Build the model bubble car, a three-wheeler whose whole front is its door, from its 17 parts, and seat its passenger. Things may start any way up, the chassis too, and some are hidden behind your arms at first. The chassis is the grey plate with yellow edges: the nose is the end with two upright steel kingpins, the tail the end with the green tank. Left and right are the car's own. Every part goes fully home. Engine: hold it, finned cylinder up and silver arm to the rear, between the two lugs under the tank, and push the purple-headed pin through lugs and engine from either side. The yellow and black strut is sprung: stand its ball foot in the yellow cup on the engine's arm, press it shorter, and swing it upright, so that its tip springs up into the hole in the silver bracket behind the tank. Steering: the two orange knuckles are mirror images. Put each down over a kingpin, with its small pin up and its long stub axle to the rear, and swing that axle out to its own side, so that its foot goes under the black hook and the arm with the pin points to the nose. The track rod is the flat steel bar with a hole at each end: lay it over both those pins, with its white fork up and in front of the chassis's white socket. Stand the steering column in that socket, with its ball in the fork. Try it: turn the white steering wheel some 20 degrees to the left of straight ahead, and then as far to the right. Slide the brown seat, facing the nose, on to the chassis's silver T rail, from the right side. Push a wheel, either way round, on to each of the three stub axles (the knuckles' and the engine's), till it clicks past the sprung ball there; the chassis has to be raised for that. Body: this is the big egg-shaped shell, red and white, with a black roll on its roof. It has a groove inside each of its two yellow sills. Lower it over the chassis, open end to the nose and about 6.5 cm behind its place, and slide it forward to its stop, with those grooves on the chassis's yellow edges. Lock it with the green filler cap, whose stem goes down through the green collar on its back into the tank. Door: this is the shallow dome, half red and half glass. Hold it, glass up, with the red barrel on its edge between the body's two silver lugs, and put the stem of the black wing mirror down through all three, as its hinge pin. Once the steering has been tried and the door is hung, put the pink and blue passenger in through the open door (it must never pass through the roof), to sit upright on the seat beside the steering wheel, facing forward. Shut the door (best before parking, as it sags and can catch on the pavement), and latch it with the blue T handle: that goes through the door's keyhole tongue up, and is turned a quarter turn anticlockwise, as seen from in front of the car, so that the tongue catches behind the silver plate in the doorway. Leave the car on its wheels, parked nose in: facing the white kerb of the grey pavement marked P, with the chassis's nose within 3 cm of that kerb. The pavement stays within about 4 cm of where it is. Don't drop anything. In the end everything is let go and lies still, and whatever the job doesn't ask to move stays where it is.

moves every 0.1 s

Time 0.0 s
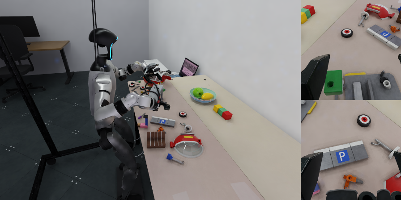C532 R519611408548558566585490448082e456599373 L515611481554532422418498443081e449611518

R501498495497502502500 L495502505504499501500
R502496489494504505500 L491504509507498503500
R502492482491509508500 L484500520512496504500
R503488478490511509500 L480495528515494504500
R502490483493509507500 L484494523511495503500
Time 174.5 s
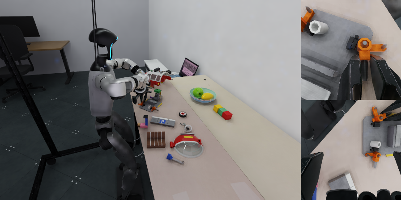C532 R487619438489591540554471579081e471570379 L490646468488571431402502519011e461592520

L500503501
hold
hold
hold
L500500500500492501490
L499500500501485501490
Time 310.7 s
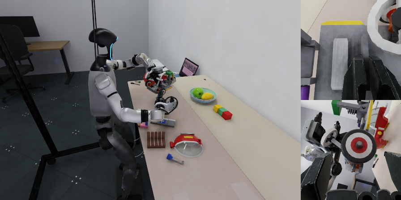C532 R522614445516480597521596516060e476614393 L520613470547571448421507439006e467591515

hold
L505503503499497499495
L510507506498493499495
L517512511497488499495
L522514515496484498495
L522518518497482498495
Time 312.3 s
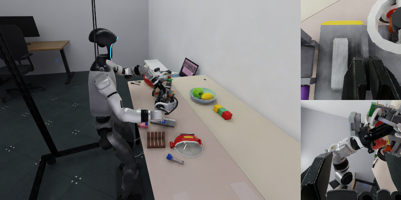C532 R522614445516480597521596516060e476614393 L532636487566571477466502406006e464606511

L502505504500496499495
L502504503501497499495
L502504502501497500495
L502504504501497500495
L502504503
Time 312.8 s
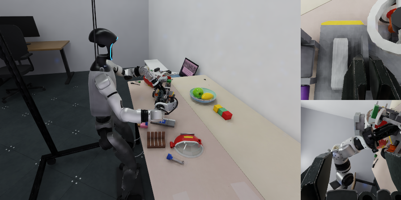C532 R522614445516480597521596516060e476614393 L532639490567572482472502404006e463608510

L501502501
L501499498
L501498497
L501498497
L501498497
L501498497
L501498497
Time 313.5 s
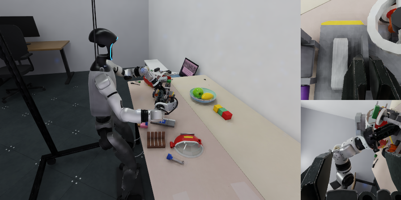C532 R522614445516480597521596516060e476614393 L532639490567572482472502404006e463608510

L501499498
hold
hold
hold
hold
L501505500500499500495
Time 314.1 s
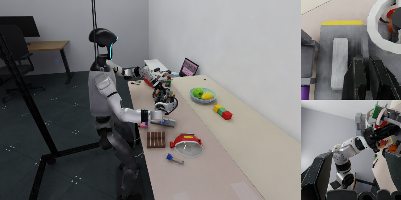C532 R522614445516480597521596516060e476614393 L532639490567572482472503404006e463608510

L501511500501499499495
L501513501
L499512502
L499507501500500501514
L499504499500500501513
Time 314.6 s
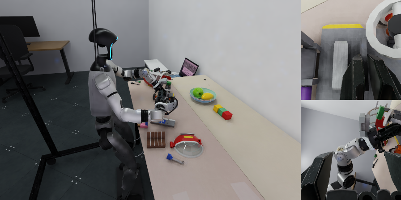C532 R522614445516480597521596516060e476614393 L534641490570569483472504404012e462610509

L498505500500500502510
L494510501500499504500
L494510502500499504500
L494510501500500504500
L488503502500500504500
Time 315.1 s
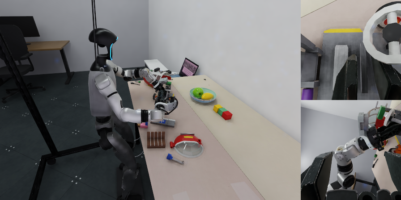C532 R522614445516480597521596516060e476614393 L534641490570570483472504404017e462610510

L484495504500500503500
L481487503
L482483502
L488489500
L494496499
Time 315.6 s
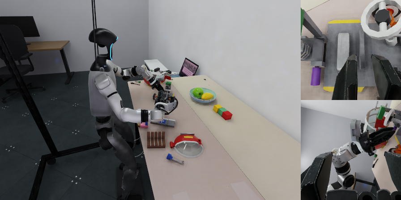C532 R522614445516480597521596516060e476614393 L528636491569571483472504404017e459610513

L497500500
L498501500
L498502500
L498502500
L498502500
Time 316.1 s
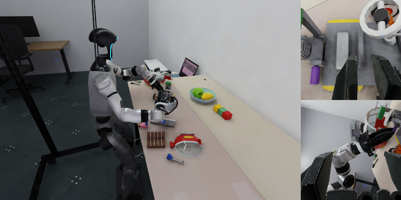C532 R522614445516480597521596516060e476614393 L527637491568571483472504404017e459610513

L499501500
hold
hold
hold
R499499498497499499462
R498498496493498498462
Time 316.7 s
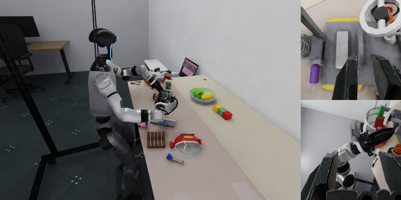C532 R522615444516482597521597514037e476613393 L527637491568571483472504404017e459610513

R497497494486496496476
R497495494483494495494
R496496494481494495500
R495500495480494496500
R495502495480494497500
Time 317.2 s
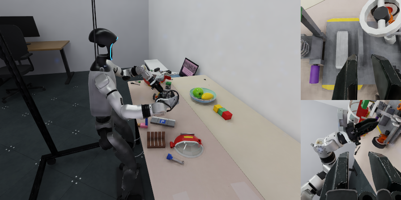C532 R521613441508508599527596490022e479606389 L527637491568571483472504404017e459610513

R496503495480495496500
R496506496479496497500
R497508496479496496500e505479494
R499507497480496496500e506477495
R501508498481496495500
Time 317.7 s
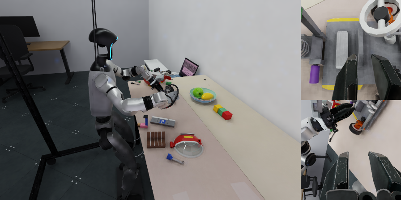C532 R519616438502540592534586461022e481597387 L527637491568571483472504404017e459610513

R504508501482497495500
R506509499481498494500
R509510497480499493500
R511510498480499492500
R515510496480500491500e508485507
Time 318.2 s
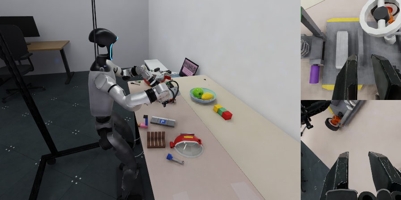C532 R523620438504565576543567440022e485593390 L527637491568571483472504404017e459610513

R518510494480502491500e508484506
R520511486481505493500
R518512482482507495500
R517513472481509497500
R514514466481511499500
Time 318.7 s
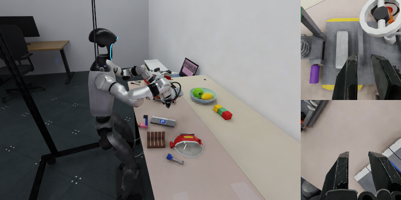C532 R529626430514583553543543421022e487588392 L527637491568571483472504404017e459610513

R509514461482511501500
R505513458483511502500e497490495
R504508469487508501500e498489496
R500508472489508503500
R499509471489509503500
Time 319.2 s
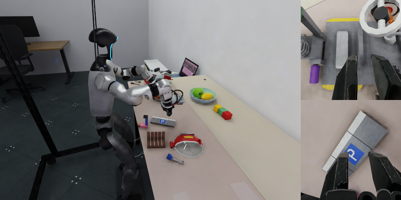C532 R530631415516594530530524408022e486585390 L527637491568571483472504404017e459610513

R500506472491508503500
R495505471490508504500
R493507464488509505500
R494504468490508504500
R491504469490508505500
